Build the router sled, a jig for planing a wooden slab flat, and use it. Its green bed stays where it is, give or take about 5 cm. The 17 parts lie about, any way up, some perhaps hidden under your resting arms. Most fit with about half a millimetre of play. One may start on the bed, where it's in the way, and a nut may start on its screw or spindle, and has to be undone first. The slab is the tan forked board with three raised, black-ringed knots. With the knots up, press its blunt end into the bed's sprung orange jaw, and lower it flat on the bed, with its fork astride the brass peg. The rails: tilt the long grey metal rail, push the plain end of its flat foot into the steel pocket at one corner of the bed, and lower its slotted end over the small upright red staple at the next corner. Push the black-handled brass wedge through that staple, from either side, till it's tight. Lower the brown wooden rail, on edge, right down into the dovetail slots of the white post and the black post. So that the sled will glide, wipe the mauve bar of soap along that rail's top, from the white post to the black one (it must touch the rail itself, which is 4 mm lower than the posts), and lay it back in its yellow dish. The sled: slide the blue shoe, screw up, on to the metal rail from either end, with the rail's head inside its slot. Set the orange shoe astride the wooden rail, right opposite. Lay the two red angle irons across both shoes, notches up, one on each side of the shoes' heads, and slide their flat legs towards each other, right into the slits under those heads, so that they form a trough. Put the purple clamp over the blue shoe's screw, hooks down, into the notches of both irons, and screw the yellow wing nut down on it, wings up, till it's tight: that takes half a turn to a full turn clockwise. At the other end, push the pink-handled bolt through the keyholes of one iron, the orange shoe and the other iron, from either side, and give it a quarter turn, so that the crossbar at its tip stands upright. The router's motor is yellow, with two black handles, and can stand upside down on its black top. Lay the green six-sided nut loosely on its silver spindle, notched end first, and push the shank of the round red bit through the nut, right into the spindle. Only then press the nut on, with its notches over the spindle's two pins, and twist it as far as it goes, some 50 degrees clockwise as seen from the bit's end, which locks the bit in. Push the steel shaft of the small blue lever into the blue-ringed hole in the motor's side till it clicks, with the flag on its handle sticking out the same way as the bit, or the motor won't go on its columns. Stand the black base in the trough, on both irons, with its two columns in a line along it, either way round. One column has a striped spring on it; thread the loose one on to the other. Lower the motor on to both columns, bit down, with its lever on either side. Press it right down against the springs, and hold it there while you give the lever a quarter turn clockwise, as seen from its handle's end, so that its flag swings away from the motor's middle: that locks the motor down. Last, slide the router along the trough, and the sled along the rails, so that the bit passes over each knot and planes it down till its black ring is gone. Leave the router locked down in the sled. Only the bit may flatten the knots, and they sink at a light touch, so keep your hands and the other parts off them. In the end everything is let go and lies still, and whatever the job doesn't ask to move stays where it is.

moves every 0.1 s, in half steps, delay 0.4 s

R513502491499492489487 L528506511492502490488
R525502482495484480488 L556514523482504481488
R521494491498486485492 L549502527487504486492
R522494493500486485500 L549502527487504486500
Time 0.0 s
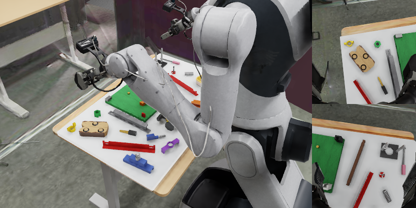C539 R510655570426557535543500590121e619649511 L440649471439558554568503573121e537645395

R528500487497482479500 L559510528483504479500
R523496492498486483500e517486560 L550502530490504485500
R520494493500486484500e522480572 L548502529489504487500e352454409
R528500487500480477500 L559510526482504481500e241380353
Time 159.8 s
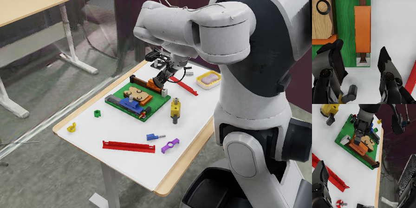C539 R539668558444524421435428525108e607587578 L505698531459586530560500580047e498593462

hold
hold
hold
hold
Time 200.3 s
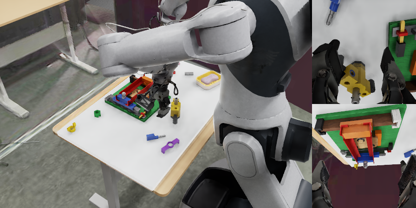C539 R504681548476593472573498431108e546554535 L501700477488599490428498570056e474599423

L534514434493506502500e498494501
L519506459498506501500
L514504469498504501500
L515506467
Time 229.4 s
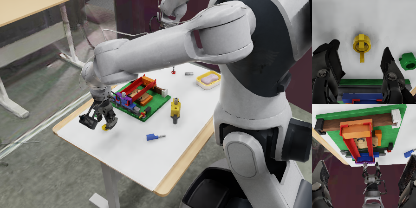C539 R504681548476593472573498431108e546554535 L447714475499600502418499557056e474601418

L501516498e504502518
L496506499
L496500501498500501460
L498500499498500499460
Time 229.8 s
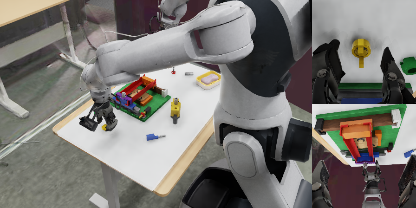C539 R504681548476593472573498431108e546554535 L447717475500600502417499556056e475603420

L498500499500502500460
L498500499500500500473
L499500498500500500473
L499500498499500502473
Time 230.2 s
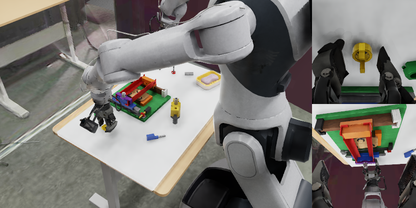C539 R504681548476593472573498431108e546554535 L447719475499600501418499557036e475603421

hold
hold
hold
hold
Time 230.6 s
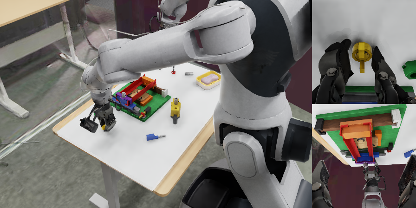C539 R504681548476593472573498431108e546554535 L447719475500600501418499557028e475603422

L500472500
L501442504
L513420537502510501490
L528414565504520501490
L539416579504524499490
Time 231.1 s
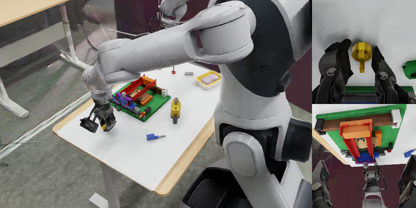C539 R504681548476593472573498431108e546554535 L448718475499600501418499557028e475602421

L539416579502526501490
L539420581502526501490
L540422583502526501490
L532456568502520501490
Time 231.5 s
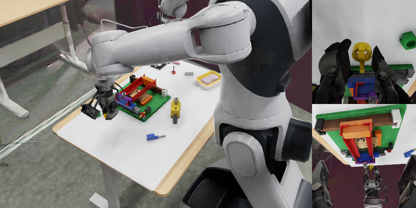C539 R504681548476593472573498431108e546554535 L451704481499600500423499564028e472594420

L524486552502514501490
L516504533500510500490
L514506526500508500490
L513504522500506500490e509490527
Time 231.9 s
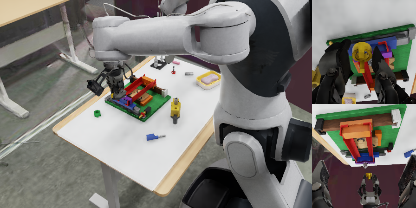C539 R504681548476593472573498431108e546554535 L459690496499600500435499576028e472588427

L510502517501506498490e508484525
L505500514
L501500513499504502490
L506500516
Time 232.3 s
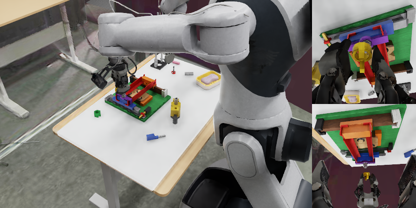C539 R504681548476593472573498431108e546554535 L463690502499600501441499581028e474588433

L509502515500504500490
L506502508e506484518
L503502505e503484513
L493496502
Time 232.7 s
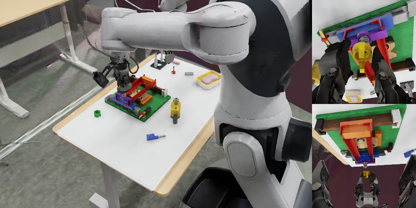C539 R504681548476593472573498431108e546554535 L464690505499600501444499583028e475587437

L497498503
hold
hold
hold
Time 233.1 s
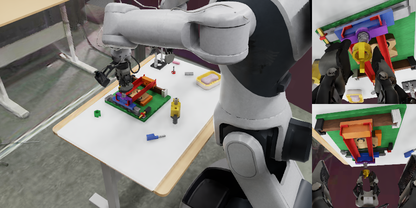C539 R504681548476593472573498431108e546554535 L465691506499600500445499583028e476585439

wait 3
L498504499
L498510499502500501490
L500516500
L503512497
L502506499e501494502
Le499492502
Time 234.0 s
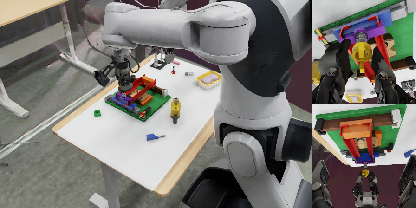C539 R504681548476593472573498431108e546554535 L465691507499600501445498583028e476585440

hold
hold
hold
hold
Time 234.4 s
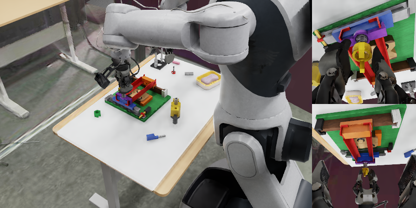C539 R504681548476593472573498431108e546554535 L465693507499600501445498583028e477586440

L500504500
L501508498
L501510498
L503512497
L502512499
L502514499e505492512
L502514499e505490512
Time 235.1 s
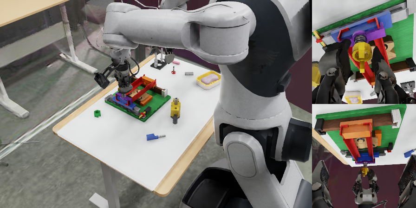C539 R504681548476593472573498431108e546554535 L465693507499600502445498583028e477586441

L500500500
hold
hold
hold
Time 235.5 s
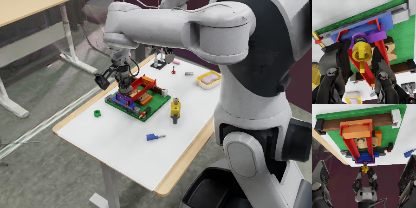C539 R504681548476593472573498431108e546554535 L465695507499600502445498583028e478586442

L500496500
L500490500
L500486500
L501486498
L503494497
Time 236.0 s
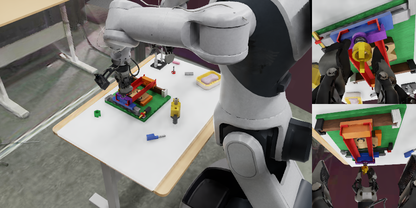C539 R504681548476593472573498431108e546554535 L465694507499600501445498583028e478585443

L503502497e499486504
L503504497e501488504
hold
hold
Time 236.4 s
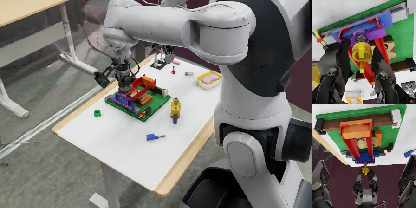C539 R504681548476593472573498431108e546554535 L465693507499600501445498583028e477583442

hold
hold
L500504500
L500508500
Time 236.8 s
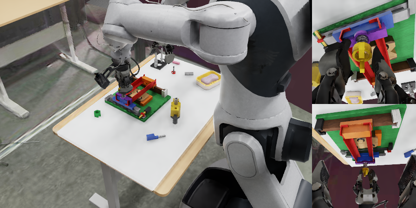C539 R504681548476593472573498431108e546554535 L465693506499600501445498583028e478582443

L501510498
L501512498
L500512500
L501512498
L501512498e506496510
L500500500
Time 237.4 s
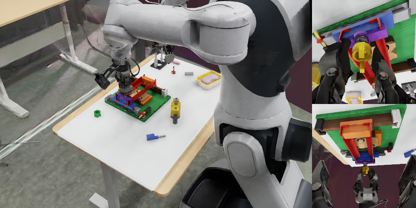C539 R504681548476593472573498431108e546554535 L465694506499600502445498583028e478583443

L500500500
hold
hold
hold
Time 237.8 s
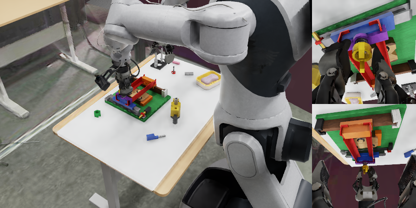C539 R504681548476593472573498431108e546554535 L465695506499600502445498583028e479583444

L500496500
L500488500
L500484500
L499480502
L500492500
L502502499502500499490
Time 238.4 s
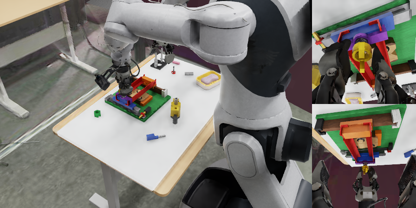C539 R504681548476593472573498431108e546554535 L465695507499600501445498583028e479582445

L502504499
L503502497e503492505
Le504492507
hold
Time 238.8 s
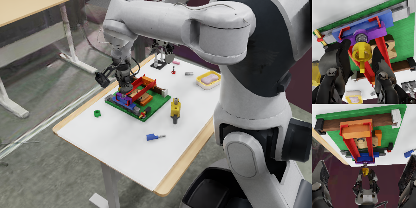C539 R504681548476593472573498431108e546554535 L465693507499600502445498583028e478580444

hold
hold
hold
L498502499
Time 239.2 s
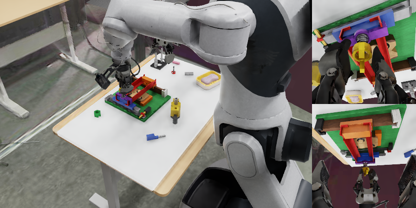C539 R504681548476593472573498431108e546554535 L466693506499600502445498583028e478580445

L496504499
L496504499
L499504498
hold
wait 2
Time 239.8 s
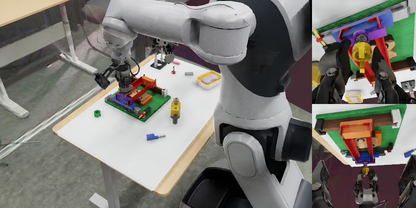C539 R504681548476593472573498431108e546554535 L465693507499600503445497583028e478580445

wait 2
L500504500
L502506501
L502508499
L500508500
L500508500
L500508500
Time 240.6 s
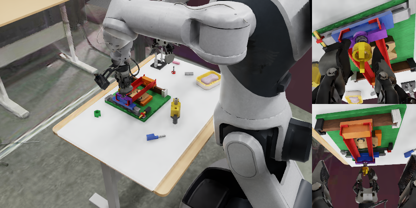C539 R504681548476593472573498431108e546554535 L465694506499600502445498583028e479580445

L502510501
L502510501e507498512
L502510501e509496513
L498506499
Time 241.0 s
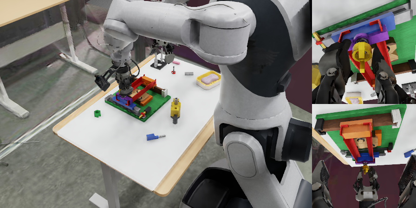C539 R504681548476593472573498431108e546554535 L465695506499600502445498583028e479581445

L500500500
hold
hold
hold
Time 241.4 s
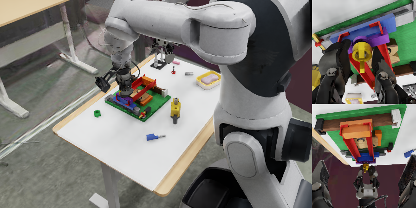C539 R504681548476593472573498431108e546554535 L465697506500600502445498583028e480581447

hold
L499500502500516500490
L498502501500534500490
L498502501500540500490
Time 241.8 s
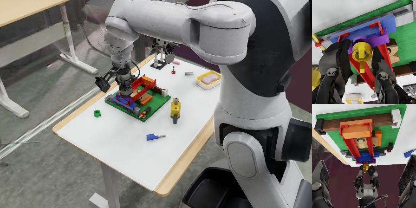C539 R504681548476593472573498431108e546554535 L465697506499600502445498583028e480581447

L497502503499538502490
L497502503501538502490
L498502501502540501490
L498502501502540501490
L498502501501540502490e513486520
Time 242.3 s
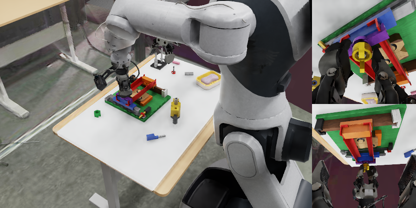C539 R504681548476593472573498431108e546554535 L465697506501600501466499594028e481581448

L498502501499540502490e515486521
L498500501499540502490
L498502501502540501490
L498502501502540501490
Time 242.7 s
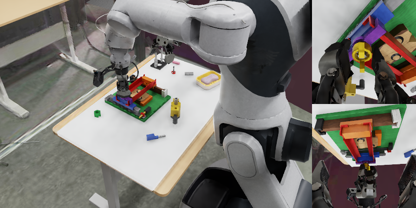C539 R504681548476593472573498431108e546554535 L465697506501600502493498600028e482580450

L498502501499540502490
L498502501499540502490
L498500501502540501490
L498500501502540501490
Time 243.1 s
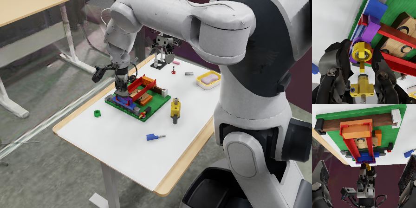C539 R504681548476593472573498431108e546554535 L465697506502600502522498597028e484578453

L500502500500540500490e499504498
L500502500500540500490e497506497
L502502501501538498490
L500500500500538500490
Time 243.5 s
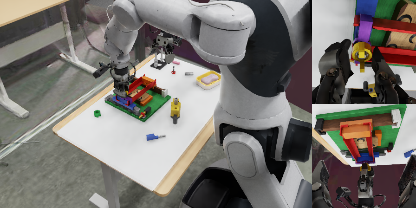C539 R504681548476593472573498431108e546554535 L465698506502600501549498587028e486577455

L500500500500538500490
L500500500500540500490
L500502500500540500490
L500502500500540500490e497504495
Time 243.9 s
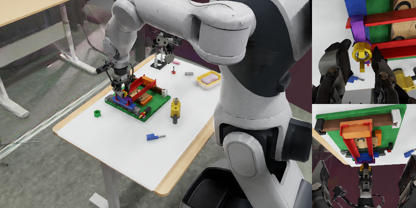C539 R504681548476593472573498431108e546554535 L465698506503600501572498569028e486577455

L500500500500538500490e494506492
L502500501501536498490
L502500501501538498490
L500502500500540500490
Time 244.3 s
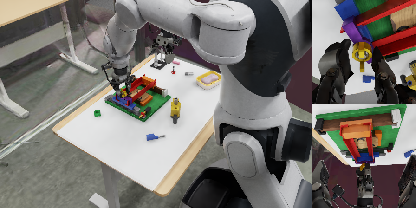C539 R504681548476593472573498431108e546554535 L465698505502600500589498545028e487577456

L500502500500540500490
L500500500500538500490
L500500500500538500490e495504495
L500500500500540500490e492504492
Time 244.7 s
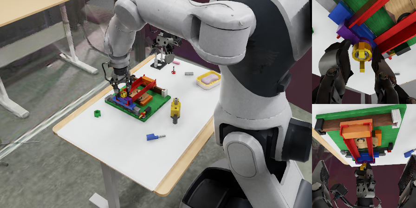C539 R504681548476593472573498431108e546554535 L465698505503600499598497518028e487578456

L501502502502538499490
L501502502502538499490
L500500500500538500490
L500500500500538500490
